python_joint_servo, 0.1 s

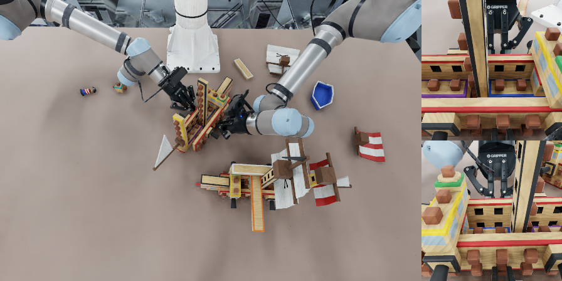R joints 11 -62 78 -16 72 24, 349 -4 22, 46 64 -62, 81 -59 -1, 13. L joints -38 -133 -53 -160 -150 39, 423 99 24, -40 -54 -74, -81 59 1, 13. Camera 803 7 704, -42 7 -91, 6 100 5
right.servo_j([0.184, -1.082, 1.359, -0.272, 1.262, 0.423])
right.gripper.move(0.013)
left.servo_j([-0.671, -2.316, -0.919, -2.792, -2.625, 0.674])
left.gripper.move(0.013)

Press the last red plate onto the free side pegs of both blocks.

right.gripper.move(0.000)
left.servo_j([-0.665, -2.316, -0.926, -2.787, -2.620, 0.673])
left.gripper.move(0.000)
